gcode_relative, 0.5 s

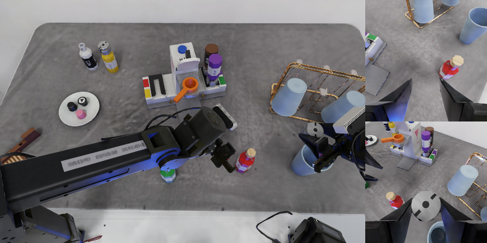R 233 -289 223, 64 46 -62, 58 -81 0, 39. L 240 -94 155, 39 -55 -74, -81 -58 1, 45. Camera -1 -3 726, 46 2 -89, 2 -100 -1

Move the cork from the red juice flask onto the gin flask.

T1 G91 G1 X0.0 Y0.0 Z0.0 A0.0 B0.0 C0.0 S0.0
T2 G91 G1 X-29.9 Y-42.9 Z12.6 A2.7 B1.8 C-8.6 S44.3
